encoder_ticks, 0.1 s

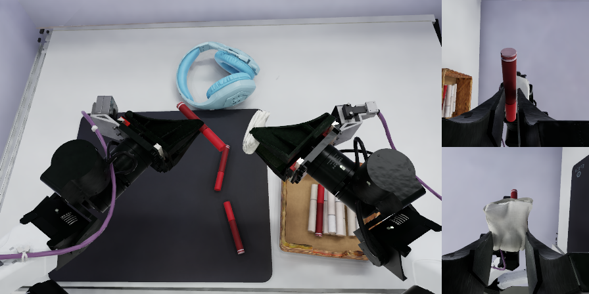R joints 31 63 24 41 -15 90, 266 -53 257, 69 72 3, 2 2 -100, 37. L joints -34 63 29 32 4 -89, 290 55 253, 79 -61 -4, 2 -4 100, 13. Camera 10 -17 737, 44 5 -89, 2 -100 -4
2396,2763,2323,2511,1879,3073,37,1660,2767,2384,2409,2093,1038,13

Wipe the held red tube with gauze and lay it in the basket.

2245,2801,2413,2523,1922,3073,0,1579,2952,2642,2173,2118,1119,0
